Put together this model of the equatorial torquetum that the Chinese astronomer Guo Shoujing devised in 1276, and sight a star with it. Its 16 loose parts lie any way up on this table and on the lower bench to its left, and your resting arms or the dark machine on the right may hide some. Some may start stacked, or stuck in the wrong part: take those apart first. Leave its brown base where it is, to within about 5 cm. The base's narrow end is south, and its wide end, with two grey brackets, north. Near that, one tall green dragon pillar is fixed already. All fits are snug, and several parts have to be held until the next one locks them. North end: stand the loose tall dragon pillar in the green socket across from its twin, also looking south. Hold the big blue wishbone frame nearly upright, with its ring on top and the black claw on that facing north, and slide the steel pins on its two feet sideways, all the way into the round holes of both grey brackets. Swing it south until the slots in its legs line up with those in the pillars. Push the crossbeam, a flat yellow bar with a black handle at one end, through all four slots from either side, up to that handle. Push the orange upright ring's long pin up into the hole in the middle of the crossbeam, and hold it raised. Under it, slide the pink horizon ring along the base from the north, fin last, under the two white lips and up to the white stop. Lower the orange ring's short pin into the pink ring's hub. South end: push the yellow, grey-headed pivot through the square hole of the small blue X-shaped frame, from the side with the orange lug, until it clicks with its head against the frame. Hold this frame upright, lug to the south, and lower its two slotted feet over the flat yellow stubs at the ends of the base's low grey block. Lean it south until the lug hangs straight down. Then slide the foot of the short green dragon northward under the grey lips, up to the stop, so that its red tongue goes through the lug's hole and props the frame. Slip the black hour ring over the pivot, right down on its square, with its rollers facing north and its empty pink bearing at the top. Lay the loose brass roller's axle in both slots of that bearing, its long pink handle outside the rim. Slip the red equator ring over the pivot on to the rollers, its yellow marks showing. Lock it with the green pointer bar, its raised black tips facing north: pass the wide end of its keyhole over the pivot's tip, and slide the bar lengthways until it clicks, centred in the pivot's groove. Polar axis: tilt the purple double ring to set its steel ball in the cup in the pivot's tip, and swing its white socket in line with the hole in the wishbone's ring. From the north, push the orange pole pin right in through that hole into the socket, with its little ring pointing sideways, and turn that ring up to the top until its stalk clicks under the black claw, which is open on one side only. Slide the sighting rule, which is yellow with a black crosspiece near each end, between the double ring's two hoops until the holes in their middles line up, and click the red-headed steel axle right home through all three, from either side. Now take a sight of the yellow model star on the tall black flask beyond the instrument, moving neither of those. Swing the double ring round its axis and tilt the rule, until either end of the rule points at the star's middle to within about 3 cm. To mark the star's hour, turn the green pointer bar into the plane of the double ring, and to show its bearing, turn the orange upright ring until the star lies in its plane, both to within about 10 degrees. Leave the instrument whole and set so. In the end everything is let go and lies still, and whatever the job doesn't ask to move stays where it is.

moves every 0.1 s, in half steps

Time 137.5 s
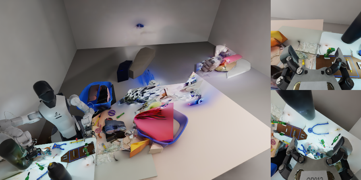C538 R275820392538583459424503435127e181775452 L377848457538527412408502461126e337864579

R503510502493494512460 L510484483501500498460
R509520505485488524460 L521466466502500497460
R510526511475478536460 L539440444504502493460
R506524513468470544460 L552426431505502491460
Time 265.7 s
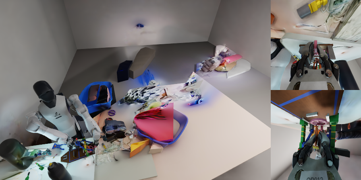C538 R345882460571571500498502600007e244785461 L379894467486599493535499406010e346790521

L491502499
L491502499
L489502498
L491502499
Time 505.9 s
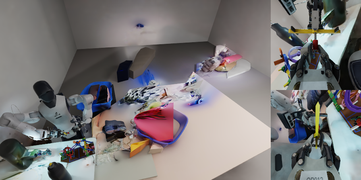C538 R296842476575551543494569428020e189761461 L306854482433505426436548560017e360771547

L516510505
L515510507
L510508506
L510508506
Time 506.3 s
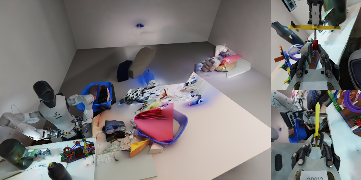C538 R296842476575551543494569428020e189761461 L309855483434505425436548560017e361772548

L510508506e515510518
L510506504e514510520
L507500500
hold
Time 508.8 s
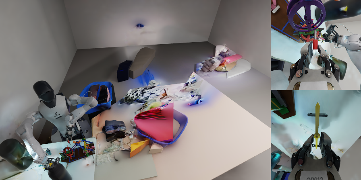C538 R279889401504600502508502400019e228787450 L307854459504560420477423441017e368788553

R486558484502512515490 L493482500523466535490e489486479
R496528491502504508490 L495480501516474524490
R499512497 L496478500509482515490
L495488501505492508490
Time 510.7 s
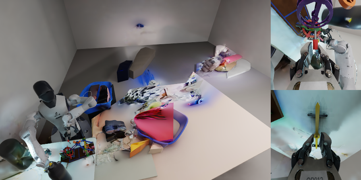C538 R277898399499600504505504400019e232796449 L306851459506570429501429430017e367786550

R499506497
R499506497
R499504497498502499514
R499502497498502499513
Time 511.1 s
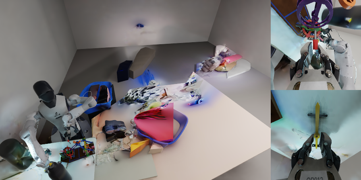C538 R277899399499600503504503400024e232797449 L306851459506570429501429430017e367786550

R498500499500500500511
hold
hold
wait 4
R498478499
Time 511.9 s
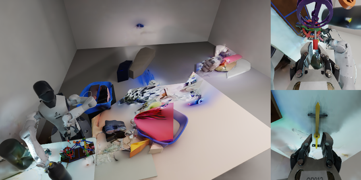C538 R277899399499600504504504400031e231796449 L306851459506570429501429430017e367786550

R498458499
R502446497
R504450498
R504470500
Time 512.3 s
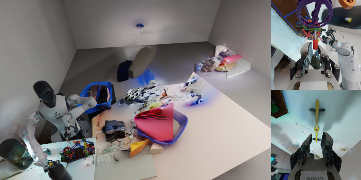C538 R277890398499600503504503400031e230791449 L306851459506570429501429430017e367786550

R503488502
R502498504
R503500502
R503498502
R503498502
R503500502
R503500502
R503500502
R503500502
R503500502
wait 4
R490476505494494506500
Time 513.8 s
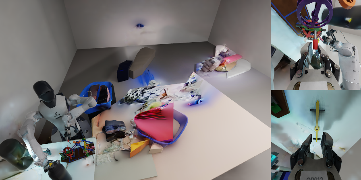C538 R277889399498600503505503400031e230789450 L306851459506570429501429430017e367786550

R479452511488488512500
R478424482473472517500
R481414451462458519500
R490416435456452515500
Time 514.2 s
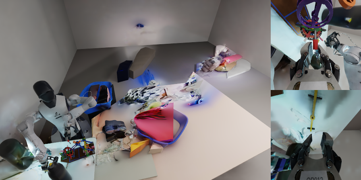C538 R274877396489598485523488403031e230779455 L306851459506570429501429430017e367786550

R494424433453452511500e483444527
R501438437452452510500e481454524
R511446443453452509500
R517458449453452511500
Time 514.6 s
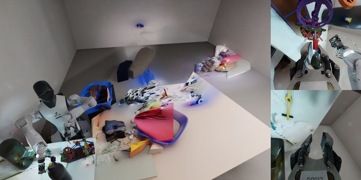C538 R276863382496583444559457432031e228769460 L306851459506570429501429430017e367786550

R516462447452452513500
R521472447455452517500
R522476448456454522500
R526484450458454526500
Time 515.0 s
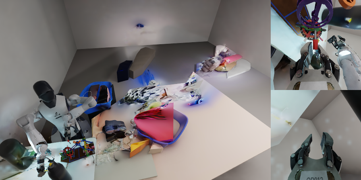C538 R280857373510563423580449468031e230768463 L306851459506570429501429430017e367786550

R528492454461454530500
R522498460465452535500
R519500465468450537500
R508504475474446535500
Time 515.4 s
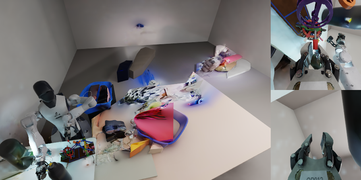C538 R287857366531545416593469518031e237773463 L306851459506570429501429430017e367786550

R502510482478446536500
R485518498487446537500
R480524509491444537500e492504490
R464528520496442537500e486500489
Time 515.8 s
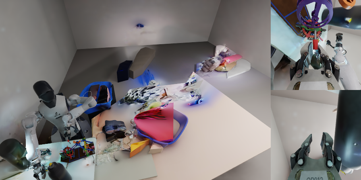C538 R285861367553548431581495559031e237774462 L306851459506570429501429430017e367786550

R456534529501444536500
R443540543508446537500
R438544551509446538500
R429546559512446538500
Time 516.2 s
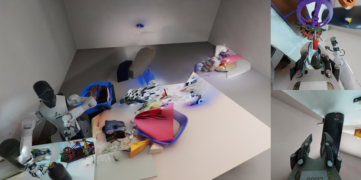C538 R274869378561568459548508587031e235775460 L306851459506570429501429430017e367786550

R426550567514448539500
R421552571515452540500
R424554575516454538500e481498489
R439546561512464531500e477496488
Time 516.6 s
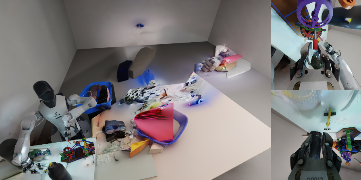C538 R258880393548587488513506599031e234776459 L306851459506570429501429430017e367786550

R458534549510472522500
R474526535507480516500
R479524527506488513500
R483524520504490512500
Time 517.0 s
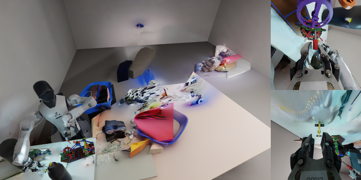C538 R252885400539592499500502600031e233776458 L306851459506570429501429430017e367786550

R484526518503490511500e493504493
R492516509501494505500e488500493
R502502504
R503496499
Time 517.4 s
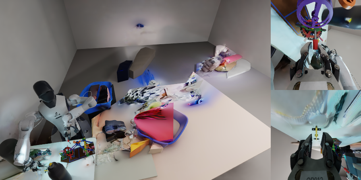C538 R250888402535594501496500600031e232777457 L306851459506570429501429430017e367786550

hold
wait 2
R507516497
R511534497
R514544499
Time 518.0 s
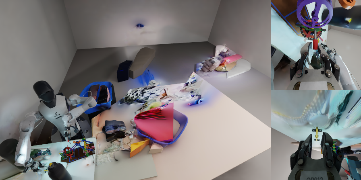C538 R251890401535594500496501600031e232779456 L306851459506570429501429430017e367786550

R512542500
R512538500
R512536500
R507524500e490512489
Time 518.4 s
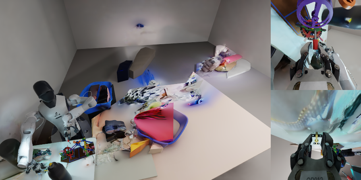C538 R254898401535594501496501600031e234784454 L306851459506570429501429430017e367786550

R504514500e485504491
R504504498499502497469
R505498496498500499469
R501498498500500500480
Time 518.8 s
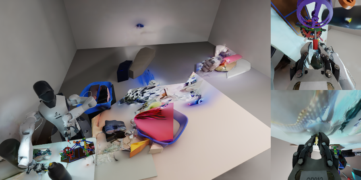C538 R254900401535594501496501600007e232784453 L306851459506570429501429430017e367786550

R501498498500500500493
R501498498500500500493
R501498498498500499493
hold
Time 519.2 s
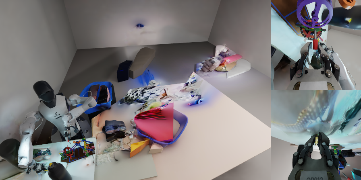C538 R254900401535594500496501600007e232784453 L306851459506570429501429430017e367786550

hold
hold
hold
R501486498
R501474498
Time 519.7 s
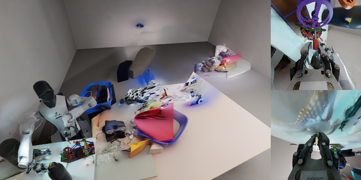C538 R254899401535593500496501600007e232784453 L306851459506570429501429430017e367786550

R501464498
R498464499
R497466498
R495468497
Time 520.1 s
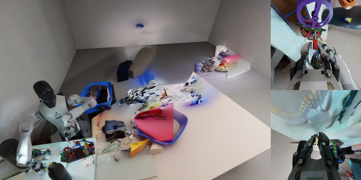C538 R255891401536593500496501600007e231779455 L306851459506570429501429430017e367786550

R495480497
R497492498e489492498
R495500501e490496496
hold
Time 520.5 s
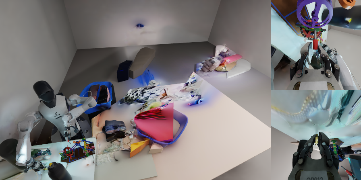C538 R254890401535594500496501600007e230777456 L306851459506570429501429430017e367786550

hold
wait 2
R495484478498506503493
R490468454494512506493
R482446419479528511493
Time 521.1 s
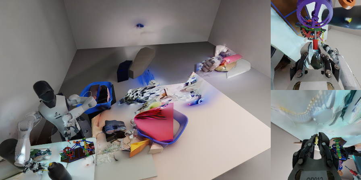C538 R253886396533594495504504600007e231776457 L306851459506570429501429430017e367786550

R473436402469540516493
R471428402462548512493e514466534
R471426410458552503493e508464533
R479430431462554489493
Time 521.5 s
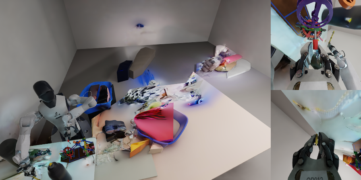C538 R249872377521589460538530587007e234770463 L306851459506570429501429430017e367786550

R481434446468552480493
R480440460476554471493
R487442468479554466493
R490448478485554463493
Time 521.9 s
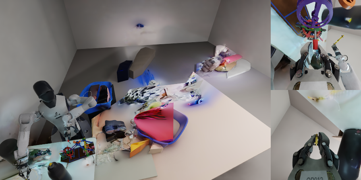C538 R247860369518575436575532558007e232764467 L306851459506570429501429430017e367786550

R492450483490554459493
R493452489496554457493
R495454492498552457493
R500456496504552455493
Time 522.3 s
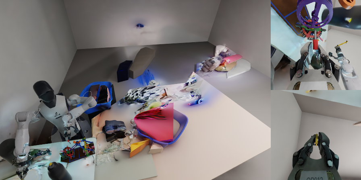C538 R246851366512568428597506522007e226759469 L306851459506570429501429430017e367786550

R502458497508552456493
R508458498509552459493
R512458500509554459493
R517464506511554460493
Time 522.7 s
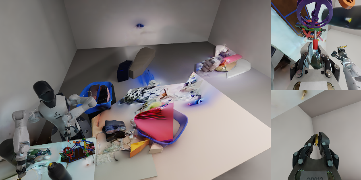C538 R246843366504571430595476481007e221756470 L306851459506570429501429430017e367786550

R520464505512554461493
R525466508514552462493
R527468509516554463493
R532472513517554464493
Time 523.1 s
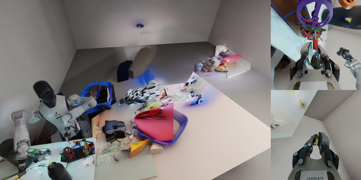C538 R250838367498578438574459446007e219756470 L306851459506570429501429430017e367786550

R534476514517554464493
R536480517519552465493
R538480518519552465493
R541482518521552466493
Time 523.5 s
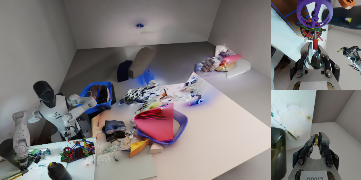C538 R258833372499589454529456415007e222758469 L306851459506570429501429430017e367786550

R540484520521552466493e504516482
R540486520522552464493e492514479
R547490526524550461493
R549492528521550461493
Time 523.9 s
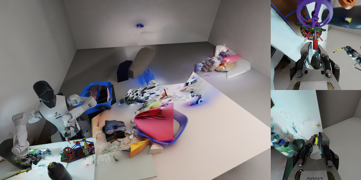C538 R266830376509594468483470406007e222760465 L306851459506570429501429430017e367786550

R549494530523550462493
R550494533524550461493
R553494532523550458493
R555496536522548457493e462490498
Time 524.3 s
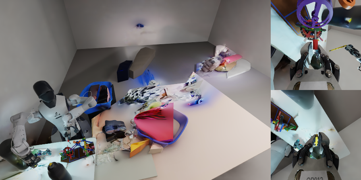C538 R275829382527594477444496417007e218760464 L306851459506570429501429430017e367786550

R556498539523548455493e458486500
R562498545524546454493
R558500543521546454493
R558502543519546453493
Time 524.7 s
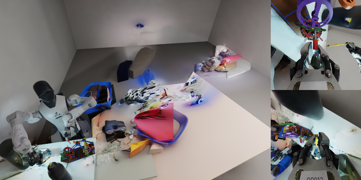C538 R286829389550584478424530443007e210757465 L306851459506570429501429430017e367786550

R557504544521546454493
R555506545520542456493
R554508542518540455493
R547514538514536457493e462514482
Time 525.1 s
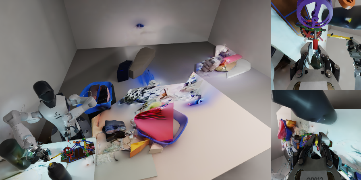C538 R296830397567567468426561473007e203757465 L306851459506570429501429430017e367786550

R545520534514534462493e471522475
R534526525512524472493
R524532519509514482493
R509520505504508490493
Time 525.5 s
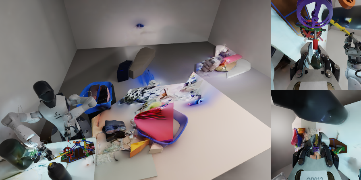C538 R302835401573556461436576488007e200760461 L306851459506570429501429430017e367786550

R502512504
hold
hold
hold
